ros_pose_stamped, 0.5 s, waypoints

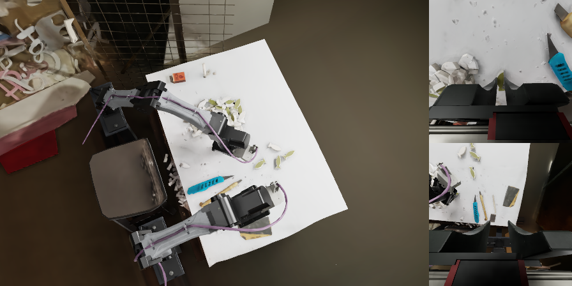R 315 -310 273, 47 2 -88, 2 -100 -1, 43. L 361 -41 23, 17 -19 -97, -74 -67 1, 17. Camera 175 -382 1405, 12 26 -96, 92 -40 0
right_pose: {position: {x: 0.3154, y: -0.3098, z: 0.2729}, orientation: {x: -0.969, y: -0.011, z: -0.245, w: 0.008}}
right_gripper: {position: 0.0433}
left_pose: {position: {x: 0.3605, y: -0.0411, z: 0.0230}, orientation: {x: 0.906, y: -0.403, z: 0.116, w: 0.055}}
left_gripper: {position: 0.0169}

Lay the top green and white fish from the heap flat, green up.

right_pose: {position: {x: 0.3154, y: -0.3098, z: 0.2730}, orientation: {x: -0.969, y: -0.010, z: -0.246, w: 0.008}}
right_gripper: {position: 0.0444}
left_pose: {position: {x: 0.3628, y: -0.0422, z: 0.0262}, orientation: {x: 0.906, y: -0.402, z: 0.121, w: 0.055}}
left_gripper: {position: 0.0030}
